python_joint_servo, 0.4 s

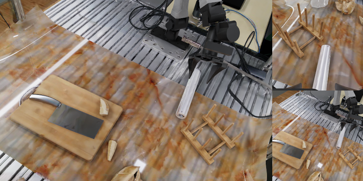R joints 53 76 43 -14 27 21, 245 222 102, 73 21 -65, 33 -94 7, 71. Camera 935 235 800, -56 -21 -80, -50 85 13
arm.servo_j([0.929, 1.332, 0.751, -0.236, 0.475, 0.368])
arm.gripper.move(0.071)

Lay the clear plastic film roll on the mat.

arm.servo_j([1.015, 1.291, 0.639, -0.160, 0.652, 0.559])
arm.gripper.move(0.072)
